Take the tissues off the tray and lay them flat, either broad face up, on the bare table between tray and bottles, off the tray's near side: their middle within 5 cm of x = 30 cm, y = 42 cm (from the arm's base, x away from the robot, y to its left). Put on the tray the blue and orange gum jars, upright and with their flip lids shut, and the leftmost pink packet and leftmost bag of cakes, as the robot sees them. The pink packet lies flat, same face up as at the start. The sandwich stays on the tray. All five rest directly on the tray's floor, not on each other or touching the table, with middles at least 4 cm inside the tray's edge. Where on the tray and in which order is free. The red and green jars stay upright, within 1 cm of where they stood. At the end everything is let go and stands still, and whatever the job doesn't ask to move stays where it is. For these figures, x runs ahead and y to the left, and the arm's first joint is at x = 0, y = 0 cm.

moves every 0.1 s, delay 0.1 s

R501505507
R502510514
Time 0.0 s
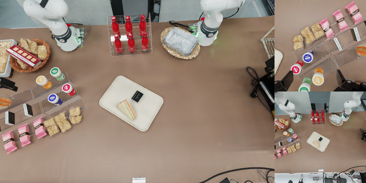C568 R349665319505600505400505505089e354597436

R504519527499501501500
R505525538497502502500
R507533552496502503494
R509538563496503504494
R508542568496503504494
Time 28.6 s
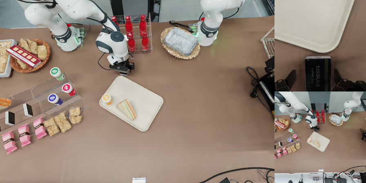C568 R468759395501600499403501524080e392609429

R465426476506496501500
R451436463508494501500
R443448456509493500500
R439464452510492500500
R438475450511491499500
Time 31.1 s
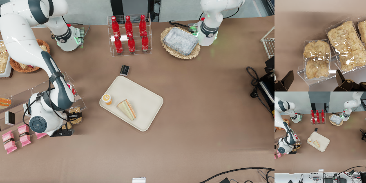C568 R390744311495593535400497493088e369628393

R500495503503497497500
R500495503503497497500
R500495503503497497500
R500495503503497497500
R500496503503497497500
R500496504503497497500
R501497503502498498500
R501497502502499498500
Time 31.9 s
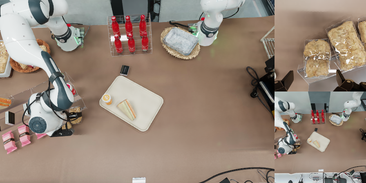C568 R390743312495593536400498491088e369629393

R501497502502499498500
R501497502502499498500
R501497502502499498500
R501497502502499498500
R501498502
R501498501
R501498501
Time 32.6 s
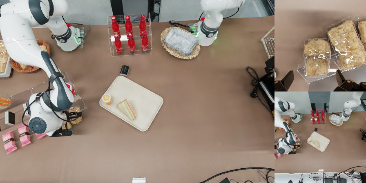C568 R390743312495593537400498491088e369629393

R501498501
R501498502
R501499502
R501499501
R502499501
R502499501
R502499502
R501506506
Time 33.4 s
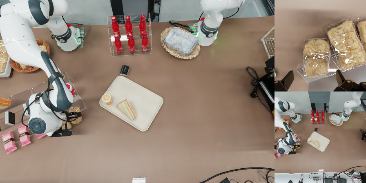C568 R390743312495593537400498491088e369629393

R500513509500501498500
R499524514
R499533518500502498500
R500532517
R502528515
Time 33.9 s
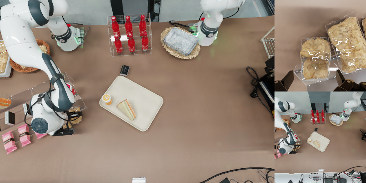C568 R389749315495592539400499491088e368630392

R503522511498502498500
R503517509498502498500
R503511507498502498460
R503506505498502498460
R504503504498502498460
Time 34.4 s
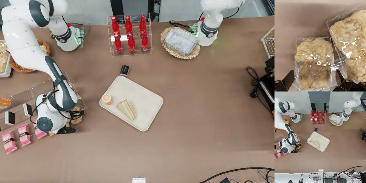C568 R389756318495592539400499491081e368631391

R504502503498502498460
R504501503498502498460
R503502503498502498460
R503502503498502498460
R503502503498502498460
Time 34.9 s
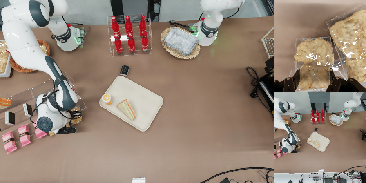C568 R389756318495592539400499491061e368631392

R503502503498502498490
R503502503498502498490
R503501504
R503501504
R503491503
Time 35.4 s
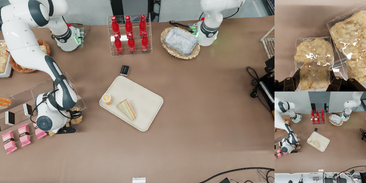C568 R389757318496593538400499491061e368630392

R503481502
R503464499
R502448497
R502446499
R502450499
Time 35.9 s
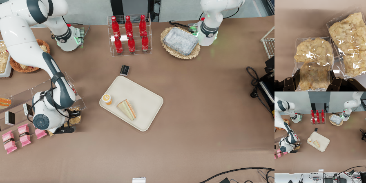C568 R389750317497593536400500492061e368627394

R502466501
R502481502
R502490503
R502494503503501500490
R502494502
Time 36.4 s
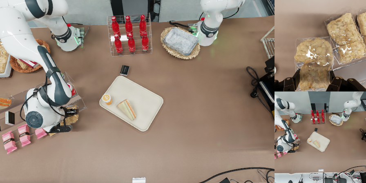C568 R389741316497594535400500492061e367623397

R502494502
R502494502
R502494502
R502494502
R502494502
R502495500
R502496499
R502498498
hold
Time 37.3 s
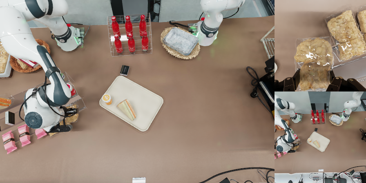C568 R389739317497593537400500492060e367623397

hold
hold
hold
R501501499
R500502499
hold
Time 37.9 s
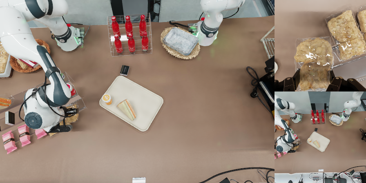C568 R390739317497593538400500492060e367624397

hold
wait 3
R510497502499501500490
R520493504498502500490
R540486509496503501490
R555480514494504501490
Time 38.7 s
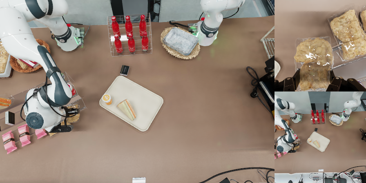C568 R393739317498593538400501494060e368624397

R569473518491505502490
R576469521490506502490
R578469525489507502490
R577470526489508502490
R575471526489508501490
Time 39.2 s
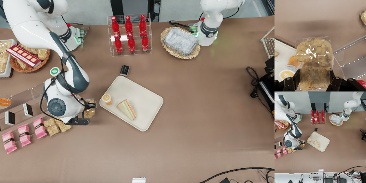C568 R421729322499595531400499502060e375620403

R574472525489508501490
R573473524489508501490
R573473523488508501490
R574472520488508501490
R575471518488508502490
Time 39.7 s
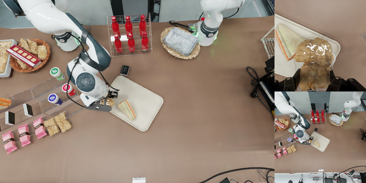C568 R453718332502598520401499513060e383616411

R575477515488507503490
R576485513487507503490
R571506509488506503490
R566526506489506503490
R556552501491505502490
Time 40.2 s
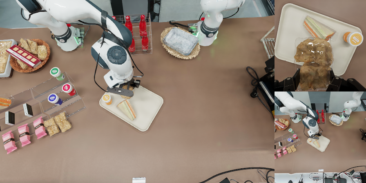C568 R482711342502600510403499523060e393618415

R547571497491504502490
R535584493492502501490
R526589492493501501490
R517585491494500501490
R511579490494499501490
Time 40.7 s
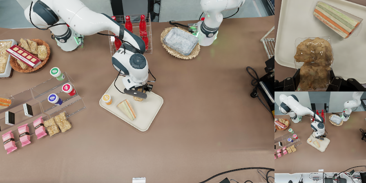C568 R496738346501600506404499529060e404631411

R508562490494499501490
R506547490494498501490
R506531491494498501490
R505522491494497501490
R505511492494497501490
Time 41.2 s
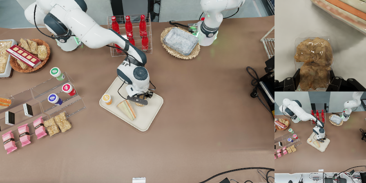C568 R498760345501600506405499530060e409643407

R504505492494497501490
R503503493494497501490
R502503494494497501490
R502503494494497501490
R502503494494497501490
R501503494494497501490
R501503494494498501490
R501503495494498501490
R501503495495497501490
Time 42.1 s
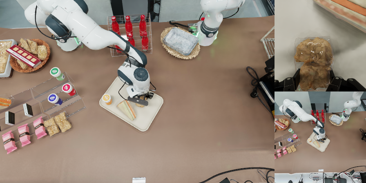C568 R499762344501600505405500531060e410645407

R501503495495497501490
R501503495495497501490
R501502495495497501490
R501502495495497501490
R501502495495497501490
R501502495495497501490
R501502495495497501528
R501502496495497501528
R500502498497498501528
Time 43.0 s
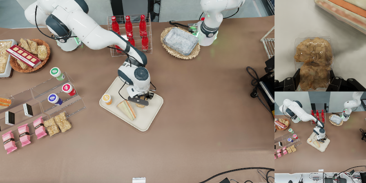C568 R499762343501600502404500529063e411645407

R499501500498499501522
R498500499499500500513
R498500499499500500505
R498500499
R498500500
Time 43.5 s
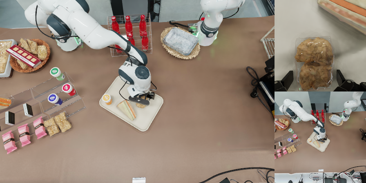C568 R499762343500600501404500528088e411645408

R498500501
R498500501
R498500501
R498500501
R498500501
R498490501
R498480501
R493458500
R489439499
R471426497501497502500
R455420496502495502500
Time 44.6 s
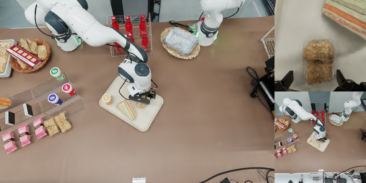C568 R500753341502600498404502528088e409640409

R435429492503492502500
R421439490504491502500
R412455491504489502500
R409465493505488501500
R409475495505487500500
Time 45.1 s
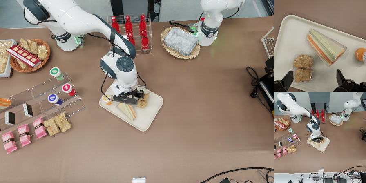C568 R479730330500600496402501521088e397624412

R411481495505487499500
R413486494504487498495
R416490492504487498495
R417494491503487497492
R418496489502487497500
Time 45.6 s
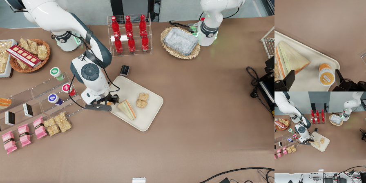C568 R445724321497600498400497507084e382613414

R419499488502487497495
R420500487502487497500
R422501486502487496495
R423502485502486496500
R424503484501486496495
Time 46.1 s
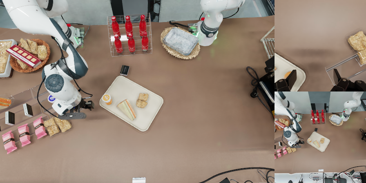C568 R411725312497600499400497493076e372610414

R425503483501487496500
R426504482501487496500
R427505480501487496500
R428507477501487496500
R428510474501487496500
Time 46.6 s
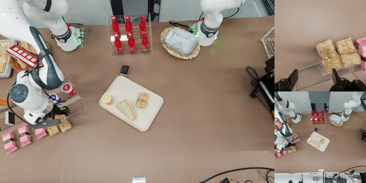C568 R378727304496600500402496478073e363610411

R429512470501487496500
R429514468500487495500
R437516469500488495500
R443517470500488495500
R462517475500491496500
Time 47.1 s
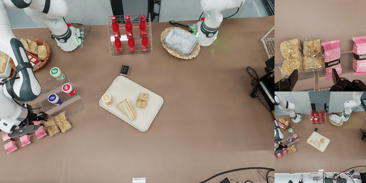C568 R348732296497600500406497465073e355614405

R477516479500493496500
R493511485500495496500
R502506489500496496500
R505501491500497496500
R505499493500497496500
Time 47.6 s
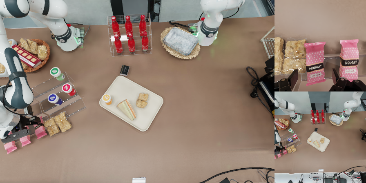C568 R338737292497600501408497460073e351619400

R505498494500498496500
R505499495500498496500
R505499496500498496500
R505499496500498496500
R505499496500498496500
R505499496500498496500
R505499496500498496500
R504500497500498496500
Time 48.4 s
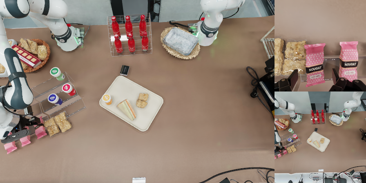C568 R338736291497600500409498459073e351619399

R503500498501499497500
hold
R502500501
R503500502
R503500502
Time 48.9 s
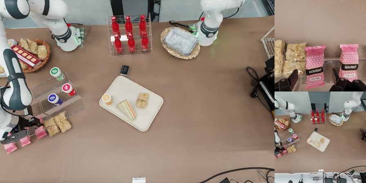C568 R339737289499600499409499458073e351620399

R503500502
R502499502
R502499503
R502499503
R502499503
R502507503
R502515504
R501527504
R501535503
R501534500
R501530499
R501523498
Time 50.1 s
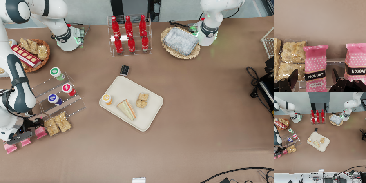C568 R339746291500600502409501458073e350624396

R501518498
R501511498498500500460
R502505498498500500460
R502502498498500500460
R502500498498500500460
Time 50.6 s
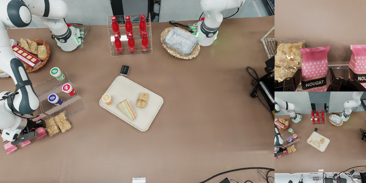C568 R339752291500600502409501458057e350626394

R501500498498500500460
R501500499498500500460
R501501499498500500460
R501501499498500500460
R501501499498500500460
